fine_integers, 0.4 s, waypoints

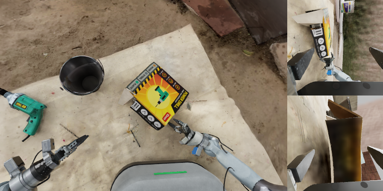R 280 -53 96, 57 82 -5, 19 -7 98, 101. L 232 365 296, 60 -76 -23, 12 -20 97, 101. Camera 298 201 852, 18 -12 -98, -2 -99 12
28041,-5323,9648,8138,19255,19486,10140,23237,36543,29588,17361,5763,4917,10140

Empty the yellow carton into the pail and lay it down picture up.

32658,1013,9868,8135,19249,19473,10140,23239,36549,29587,17358,5747,4918,10140
